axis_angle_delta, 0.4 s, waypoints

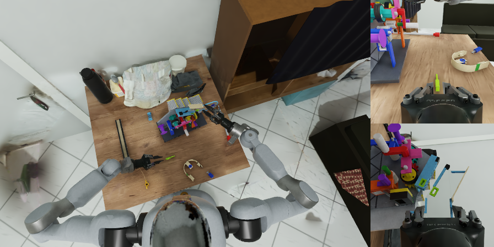R 554 -155 230, 66 75 6, 2 -10 99, 60. L 327 114 48, 21 -86 -46, -97 -26 4, 20. Camera 78 -21 1264, 36 -2 -93, -8 -100 -1

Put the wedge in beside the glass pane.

right position: 0.9 0.1 -0.9; rotation: 0.48 0.62 0.63 1.3; gripper: 1.9
left position: -0.3 0.4 -1.0; rotation: 0.91 0.10 0.39 1.9; gripper: 2.1
